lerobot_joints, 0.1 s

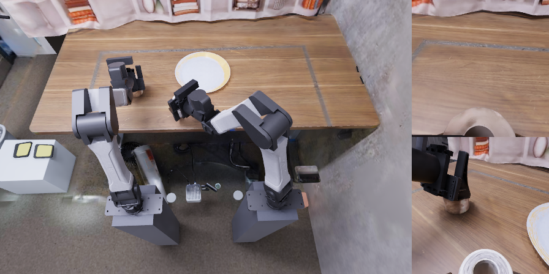R joints 42 114 53 44 -1 0, 388 98 56, 71 65 -27, 67 -74 -1, 74. L joints 6 112 62 23 -1 0, 515 302 50, 88 9 -46, 11 -99 0, 74. Camera -200 0 852, 48 -1 -88, -3 -100 0
{"right_j1.pos": 41.6, "right_j2.pos": 113.6, "right_j3.pos": 53.3, "right_j4.pos": 44.1, "right_j5.pos": -0.7, "right_j6.pos": 0.2, "right_grip.pos": 100, "left_j1.pos": 5.5, "left_j2.pos": 111.7, "left_j3.pos": 61.7, "left_j4.pos": 22.8, "left_j5.pos": -0.5, "left_j6.pos": 0.0, "left_grip.pos": 99}

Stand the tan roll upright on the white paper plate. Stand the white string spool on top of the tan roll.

{"right_j1.pos": 41.6, "right_j2.pos": 113.6, "right_j3.pos": 53.4, "right_j4.pos": 44.1, "right_j5.pos": -0.7, "right_j6.pos": 0.2, "right_grip.pos": 46, "left_j1.pos": 5.5, "left_j2.pos": 111.7, "left_j3.pos": 61.7, "left_j4.pos": 22.8, "left_j5.pos": -0.5, "left_j6.pos": 0.0, "left_grip.pos": 46}
